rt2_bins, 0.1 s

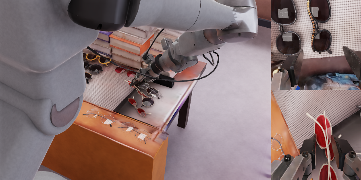R 441 16 81, -11 62 -77, 81 -40 -43, 25. L 436 350 92, 0 1 -100, -100 -7 0, 59. Camera -392 -536 864, 65 43 -63, 55 -83 1

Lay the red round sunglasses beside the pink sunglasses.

0 128 128 128 128 128 128 231 128 128 128 128 128 128 103
